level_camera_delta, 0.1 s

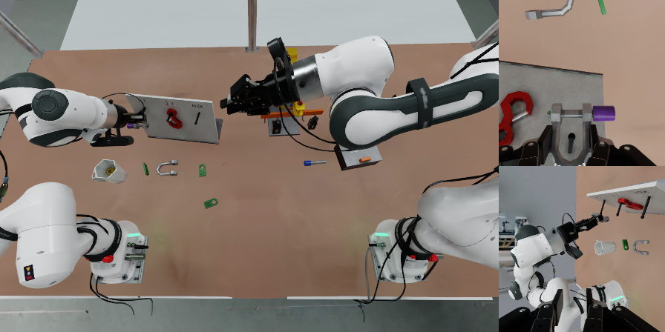R -58 479 341, -90 43 -4, 43 90 4, 30. L -424 728 459, 4 90 44, -100 5 -1, 46. Camera 935, -1 93 36, 100 1 0

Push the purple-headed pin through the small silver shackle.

R500500500500500500501 L501506493508509502461
